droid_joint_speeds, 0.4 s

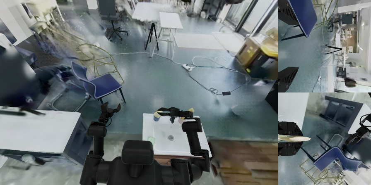R joints -18 -41 -6 -120 0 20 84, 490 -187 249, 37 73 -57, 86 -4 51, 15. L joints -13 11 8 -134 12 67 -9, 591 235 218, 95 -15 -27, -15 -99 1, 108. Camera -101 -2 1152, 67 0 -75, 4 -100 3

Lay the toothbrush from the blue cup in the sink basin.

[0.02, -0.01, -0.01, -0.02, 0.00, 0.00, 0.00, 1.00, 0.00, 0.00, 0.00, 0.00, 0.00, 0.00, 0.00, 0.00]
